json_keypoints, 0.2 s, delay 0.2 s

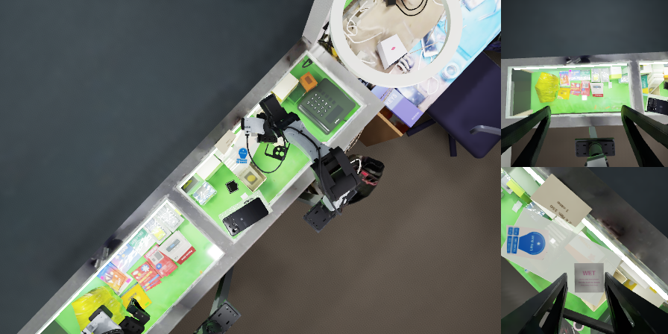R 381 -321 17, 32 34 -89, 70 -71 -2, 55. L 276 350 311, 50 0 -87, -3 -100 -1, 98. Camera 269 -172 1321, 3 -3 -100, -72 -69 0
{"right": {"points": [342.6, -361.2, 123.1, 354.6, -294.2, 17.5, 406.8, -347.4, 16.0]}, "left": {"points": [216.3, 350.1, 414.7, 274.4, 290.6, 310.0, 277.5, 408.8, 311.2]}}

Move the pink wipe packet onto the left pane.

{"right": {"points": [342.8, -363.9, 120.8, 357.0, -297.7, 15.1, 407.4, -351.5, 13.9]}}
